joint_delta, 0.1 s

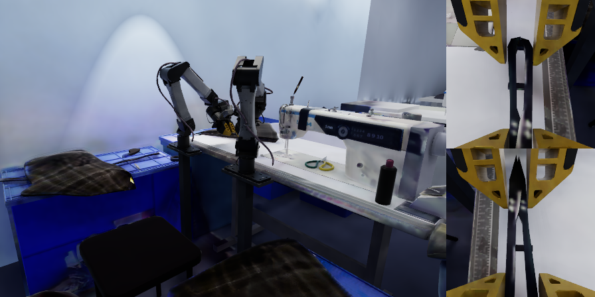R joints 35 76 44 -32 -31 -48, 185 9 100, -1 64 -77, 100 1 0, 19. L joints -5 72 30 -37 57 76, 182 76 90, 4 -84 -54, -100 -6 2, 13. Camera -728 -972 410, 61 74 -28, 77 -63 1

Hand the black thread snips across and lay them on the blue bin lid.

R500500499501500500481 L500498502497500501487
